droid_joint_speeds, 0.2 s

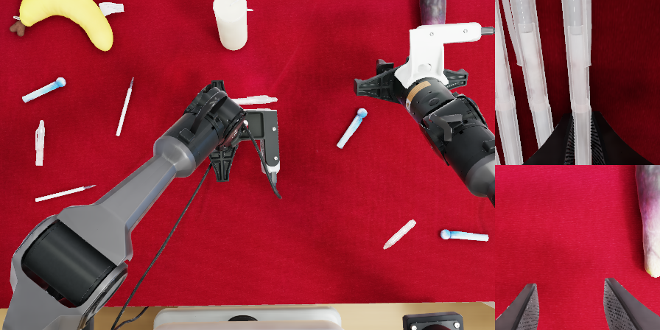R joints 7 111 -60 -29 11 32, 451 -248 92, 56 4 -83, 7 -100 0, 42. L joints -37 136 -96 3 57 48, 348 38 15, -2 3 -100, -100 -4 1, 10. Camera 257 -10 853, 5 0 -100, -2 -100 -1

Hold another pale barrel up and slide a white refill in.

[-0.12, 0.03, -0.10, 0.17, 0.26, 0.36, 0.58, 0.01, 0.01, -0.04, -0.04, 0.04, 0.02, 0.77]
